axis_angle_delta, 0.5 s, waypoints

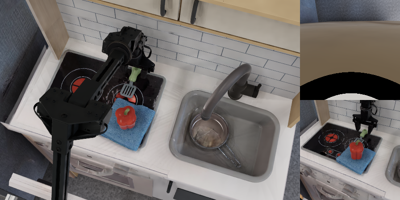R 399 5 99, 2 0 -100, 2 -100 0, 40. Camera 19 -171 919, 36 13 -92, 34 -94 0

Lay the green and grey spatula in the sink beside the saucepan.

position: -0.2 0.0 -1.7; rotation: -0.23 0.97 0.08 0.8; gripper: 4.0
